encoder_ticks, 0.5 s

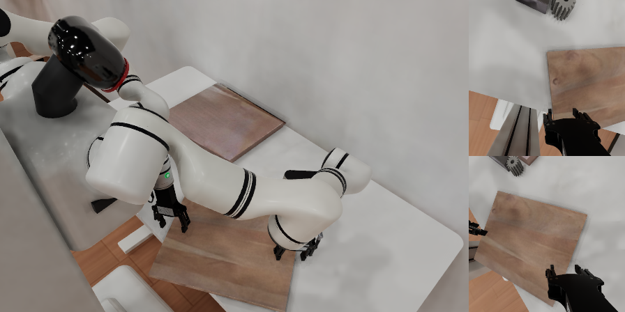R joints 31 81 -119 -57 76 79 -44, 287 -338 44, -14 14 -98, 73 -66 -20, 59. L joints -72 -112 161 91 -62 -56 -125, 144 -54 47, -10 -24 -97, 37 -91 19, 59. Camera -174 -562 894, 52 47 -71, 68 -73 1
2403,2975,693,1397,2909,2944,1552,59,1230,769,3884,3080,1340,1408,627,59

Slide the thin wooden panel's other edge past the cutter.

2393,3005,679,1411,2892,2914,1559,59,1240,741,3905,3024,1347,1431,659,59
